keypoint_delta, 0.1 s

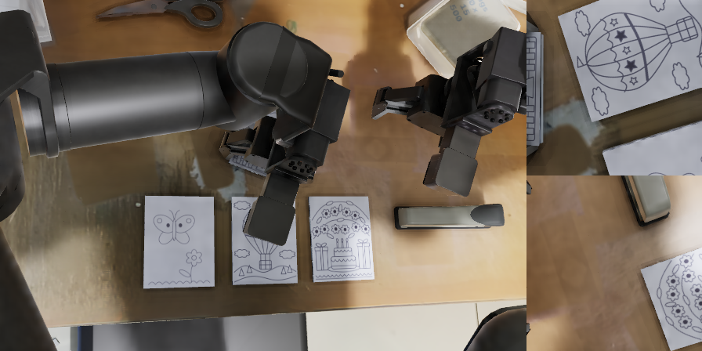R 402 660 208, 0 100 0, -95 1 32, 105. L 195 711 153, 0 100 0, -95 0 30, 93. Camera 706, 26 95 18, 96 -27 0

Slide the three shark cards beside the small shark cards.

R500500500505500499496500502 L473499503505500495496500503
